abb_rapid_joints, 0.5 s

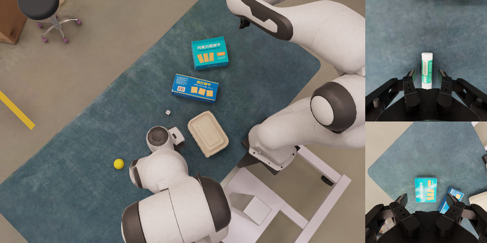R joints -15 -18 -9 -135 -3 117 58, 408 -438 316, 0 0 -100, -81 58 0, 85. L joints -23 2 -4 -170 0 169 28, 268 111 32, -5 3 -100, -98 18 5, 50. Camera 119 156 1233, 16 -16 -97, -71 -71 0
T_ROB_R: MoveAbsJ [-15.2,-18.1,-8.6,-134.7,-3.0,116.8,58.0], vmax, fine, tool0;
T_ROB_R: g_MoveTo 84.9;
T_ROB_L: MoveAbsJ [-22.5,2.0,-4.4,-170.3,0.3,169.2,27.9], vmax, fine, tool0;
T_ROB_L: g_MoveTo 49.9;

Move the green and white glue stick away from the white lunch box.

T_ROB_L: MoveAbsJ [-22.9,3.2,-4.0,-170.0,1.0,170.1,27.5], vmax, fine, tool0;
T_ROB_L: g_MoveTo 50.0;
